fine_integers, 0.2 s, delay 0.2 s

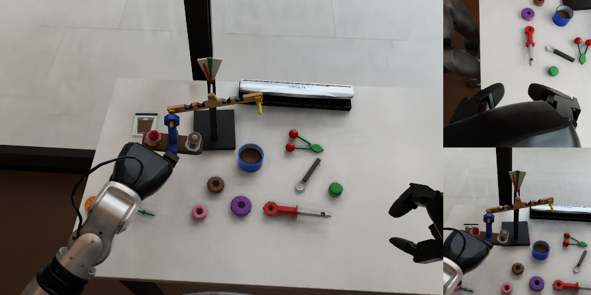R 197 -272 127, 16 55 -82, 98 -15 9, 33, tips -14 57 126, -14 98 124, -48 37 56. L 282 130 82, 5 4 -100, 80 -60 2, 60, tips 28 50 123, 30 121 129, 51 42 48. Camera 0 -6 709, 50 1 -86, 1 -100 -1
19671,-27175,12663,-20419,-18054,-7269,3286,-1359,5749,12596,-1441,9846,12352,-4799,3660,5608,28182,13024,8153,-27956,-14082,-965,6012,2778,5044,12288,2985,12108,12925,5086,4239,4761

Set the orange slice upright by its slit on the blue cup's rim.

19671,-27178,12661,-20433,-18047,-7252,2992,-1363,5716,12603,-1433,9819,12347,-4799,3660,5605,28042,16170,8023,-27202,-15684,-433,5090,2748,5140,12291,2962,11994,12924,5084,4240,4752
